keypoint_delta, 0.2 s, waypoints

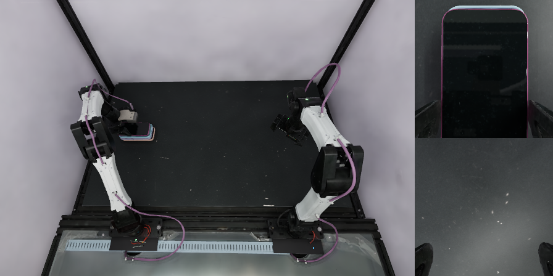R 301 815 498, 0 99 16, 81 10 -58, 93. L -388 872 592, 40 92 0, -2 1 -100, 71. Camera 940, -3 86 52, 100 3 0

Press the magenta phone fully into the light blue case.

R500500500503500497496500503 L501493503499501540497502458
